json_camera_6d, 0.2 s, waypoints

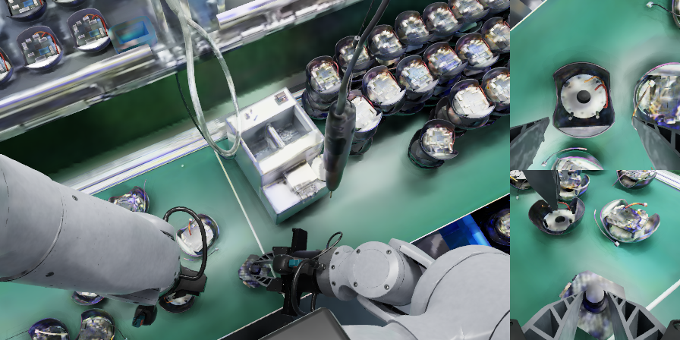R 5 180 742, -73 11 67, 17 -93 34, 20. L -147 190 720, -1 36 93, -98 -19 7, 74. Camera 802, 0 -35 -94
{"right": {"position": [0.005, 0.180, 0.742], "rotation": [-0.662, -0.362, -0.656, 0.170, -0.925, 0.340], "gripper": 0.020}, "left": {"position": [-0.147, 0.190, 0.720], "rotation": [-0.197, 0.915, -0.351, -0.980, -0.186, 0.065], "gripper": 0.074}}

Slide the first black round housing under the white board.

{"right": {"position": [0.020, 0.177, 0.738], "rotation": [-0.661, -0.361, -0.658, 0.168, -0.926, 0.339], "gripper": 0.009}, "left": {"position": [-0.147, 0.190, 0.720], "rotation": [-0.197, 0.915, -0.351, -0.980, -0.186, 0.065], "gripper": 0.075}}
